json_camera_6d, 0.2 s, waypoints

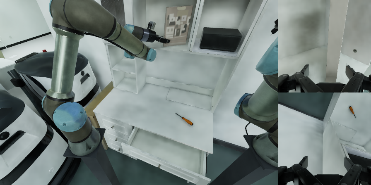R 678 -285 603, 5 36 93, -100 0 6, 88. L 194 -383 923, 87 -4 50, 43 56 -71, 87. Camera 870, -4 -76 -65
{"right": {"position": [0.678, -0.285, 0.603], "rotation": [-0.025, 0.934, -0.356, -0.998, -0.005, 0.057], "gripper": 0.088}, "left": {"position": [0.194, -0.383, 0.923], "rotation": [0.251, -0.828, -0.501, 0.434, 0.559, -0.707], "gripper": 0.087}}

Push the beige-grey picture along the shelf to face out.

{"right": {"position": [0.678, -0.285, 0.603], "rotation": [-0.025, 0.934, -0.356, -0.998, -0.005, 0.057], "gripper": 0.088}, "left": {"position": [0.188, -0.376, 0.939], "rotation": [0.315, -0.835, -0.451, 0.496, 0.550, -0.672], "gripper": 0.088}}
